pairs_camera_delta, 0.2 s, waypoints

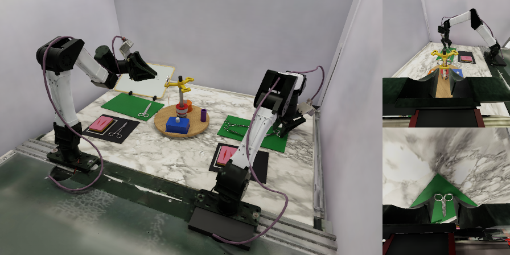R 392 15 1082, 15 77 63, 30 57 -77, 53. L -163 -229 1033, 98 -1 -18, -14 59 -80, 30. Camera 673, 0 -80 -59

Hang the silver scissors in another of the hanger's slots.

R: grip=-41 | L: position x=+0 y=+1 z=+2 rotation rx=-0.3 ry=-0.5 rz=+0.1 grip=+1
